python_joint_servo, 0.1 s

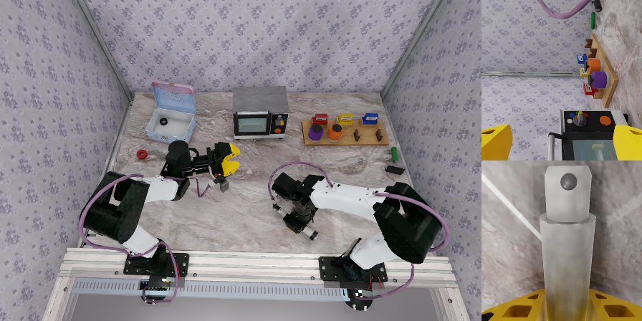R joints 49 85 43 -50 0 -2, 139 -146 17, -2 -2 -100, 78 -63 0, 24. L joints -19 88 29 54 55 92, 291 60 178, 26 -96 -6, -6 5 -100, 65. Camera -167 13 906, 53 4 -85, 3 -100 -2
right.servo_j([0.859, 1.477, 0.747, -0.865, 0.001, -0.035])
right.gripper.move(0.024)
left.servo_j([-0.333, 1.535, 0.498, 0.950, 0.967, 1.599])
left.gripper.move(0.065)

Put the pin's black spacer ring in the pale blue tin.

right.gripper.move(0.012)
left.servo_j([-0.530, 1.467, 0.389, 1.119, 0.500, 1.545])
left.gripper.move(0.062)
